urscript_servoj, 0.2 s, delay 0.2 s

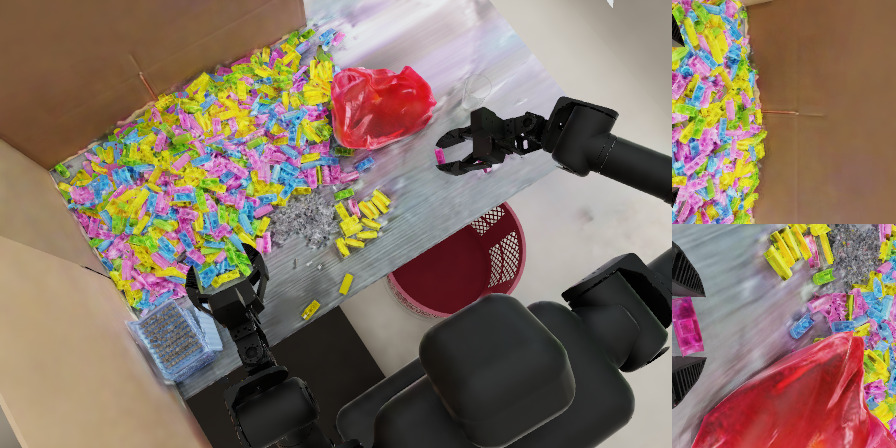R joints -1 -75 16 -111 -46 26 34, 437 -294 57, 41 58 -71, 82 -58 0, 46. L joints 3 7 9 -157 16 78 -3, 471 227 232, 94 -14 -30, -14 -99 2, 94. Camera 147 167 1326, 22 -14 -97, -54 -84 -1
servoj([-0.0131, -1.3165, 0.2876, -1.9438, -0.7957, 0.4549, 0.5866]) # right
rq_move(131) # right
servoj([0.0441, 0.1262, 0.1602, -2.7374, 0.2720, 1.3528, -0.0451]) # left
rq_move(0) # left

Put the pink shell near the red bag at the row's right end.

servoj([-0.0263, -1.3054, 0.3242, -1.7253, -0.6171, 0.1823, 0.8995]) # right
rq_move(161) # right
